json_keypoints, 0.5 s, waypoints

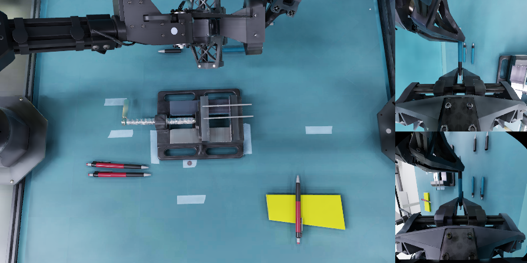R 221 -113 124, -47 33 -82, 87 0 -50, 8. L 214 -27 122, 47 -34 -81, -87 -2 -49, 8. Camera -156 1 782, 22 3 -98, -1 -100 -4
{"right": {"points": [277.8, -153.1, 221.7, 209.0, -113.1, 130.7, 233.4, -113.0, 116.7]}, "left": {"points": [157.6, 14.2, 219.4, 201.7, -27.1, 114.7, 226.2, -26.5, 128.6]}}

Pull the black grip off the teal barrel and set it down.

{"right": {"points": [276.3, -152.2, 222.2, 210.9, -112.1, 129.4, 228.2, -112.1, 119.3]}, "left": {"points": [156.3, 33.8, 218.2, 203.6, -7.4, 115.4, 221.0, -7.1, 125.3]}}
